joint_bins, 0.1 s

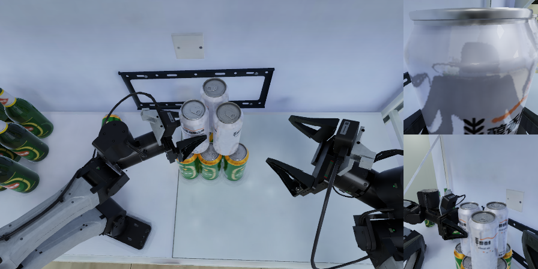R joints 25 65 46 29 -54 9, 239 -45 366, 17 98 9, 99 -17 -2, 98. L joints -17 42 21 19 27 1, 265 152 256, 73 -68 -4, -68 -73 1, 66. Camera -1 3 787, 42 21 -88, 37 -93 -5

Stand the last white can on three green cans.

128 128 128 128 128 128 255 127 128 127 132 128 128 65
